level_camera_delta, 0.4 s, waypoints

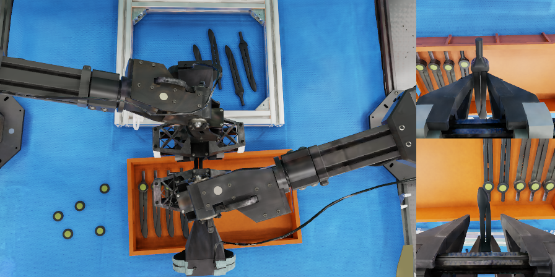R 15 675 42, 0 99 12, -100 0 -4, 38. L 12 681 103, 2 99 -15, 100 -1 6, 12. Camera 787, 4 98 19, 100 -4 0

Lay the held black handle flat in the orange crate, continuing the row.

R501505502501500499499 L500500500500500500488
